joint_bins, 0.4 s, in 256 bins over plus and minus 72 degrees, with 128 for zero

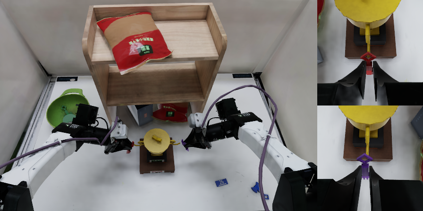R joints 11 96 69 -47 -63 -72, 301 -108 141, -5 90 -44, 100 5 0, 11. L joints -12 90 59 -32 61 60, 296 106 136, 4 -90 -44, -100 -4 -2, 11. Camera 0 11 831, 56 -2 -83, -1 -100 2

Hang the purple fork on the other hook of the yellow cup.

128 128 128 128 128 128 0 127 129 127 131 128 126 0
